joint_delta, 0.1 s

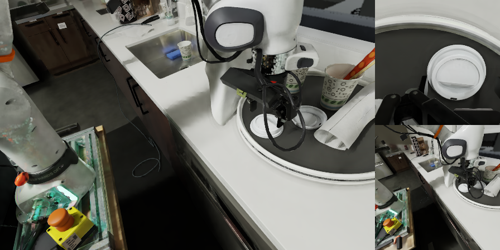R joints 24 27 -41 -117 29 138 -47, 580 -155 59, 5 2 -100, -20 98 1, 88. Camera 258 -495 473, 20 71 -67, 90 -40 -16

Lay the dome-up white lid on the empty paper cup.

R500515499516493492509500
